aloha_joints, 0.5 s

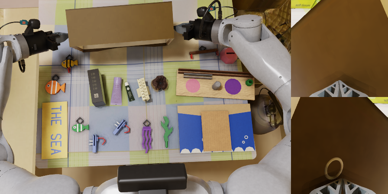R joints -36 -40 19 -75 85 32 28, 533 -109 191, 37 77 -52, 56 -63 -53, 0. L joints 58 -38 -59 -66 -52 41 -53, 517 252 188, 42 -74 -52, -52 -67 53, 0. Camera 91 11 1116, 22 -1 -98, -5 -100 0
[1.012, -0.665, -1.035, -1.151, -0.910, 0.718, -0.933, 0.00, -0.624, -0.690, 0.333, -1.312, 1.483, 0.559, 0.486, 0.00]

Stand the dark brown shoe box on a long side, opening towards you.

[0.935, -0.736, -1.018, -1.047, -0.925, 0.826, -0.926, 0.00, -0.605, -0.762, 0.347, -1.213, 1.556, 0.632, 0.469, 0.00]
